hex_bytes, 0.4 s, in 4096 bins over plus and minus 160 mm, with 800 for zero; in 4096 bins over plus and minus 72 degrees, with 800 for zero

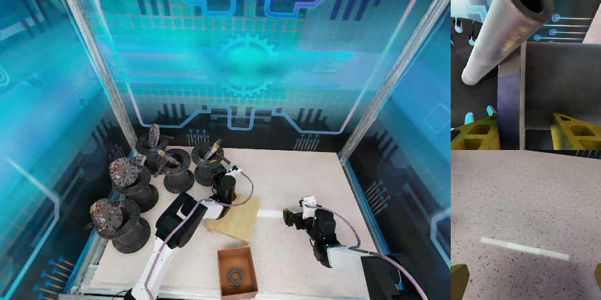R 315 811 420, -12 46 88, 99 -6 16, 93. L -52 749 601, -41 -1 91, 0 100 1, 34. Camera 895, 1 73 68, 100 -1 0

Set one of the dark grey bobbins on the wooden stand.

8008008008008008000007EF8158F07F97FF7FBA2E
